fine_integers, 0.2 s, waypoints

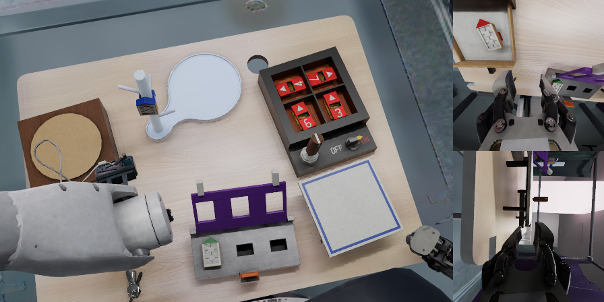R 202 -349 63, 73 68 -7, 5 5 100, 23. L 326 150 114, 22 3 -97, 15 -99 0, 49. Camera 128 39 1029, 32 -7 -95, -21 -98 0
20181,-34904,6311,7881,18029,16819,2349,32626,15033,11353,-30973,-2264,-3520,4899

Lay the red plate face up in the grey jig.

20202,-34893,6297,7886,18021,16828,2422,34301,17441,11545,-30803,-3181,-3650,4916
